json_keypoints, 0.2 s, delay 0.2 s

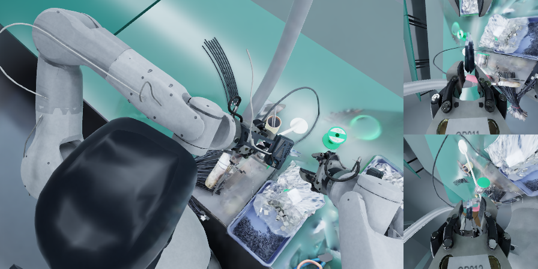R 424 -166 274, 38 50 -78, -78 -27 -56, 35. L 386 -50 288, 58 -41 -71, -81 -19 -55, 22. Camera 17 -169 1094, 31 28 -91, 67 -74 0
{"right": {"points": [377.6, -226.0, 367.3, 445.3, -158.3, 289.8, 401.9, -173.3, 258.6]}, "left": {"points": [316.6, -1.0, 372.1, 369.1, -54.2, 275.9, 403.1, -46.1, 299.1]}}

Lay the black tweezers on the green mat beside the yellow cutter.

{"right": {"points": [376.3, -263.6, 360.8, 437.7, -197.0, 277.0, 393.6, -217.6, 247.7]}, "left": {"points": [297.3, 57.9, 382.9, 342.2, -2.8, 287.8, 372.9, 3.5, 305.1]}}
